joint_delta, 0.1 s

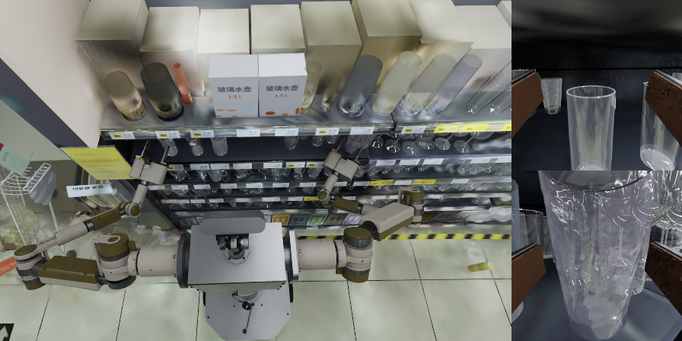R joints -48 35 -99 134 -95 -58, 558 -549 62, 81 -56 17, -57 -82 0, 84. L joints 43 12 -115 85 54 -151, 528 363 162, 92 -30 25, -31 -95 -1, 84. Camera -161 -48 1230, 46 -2 -89, -4 -100 0

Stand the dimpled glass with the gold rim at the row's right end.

R508494510505519511500 L499501501496497501500
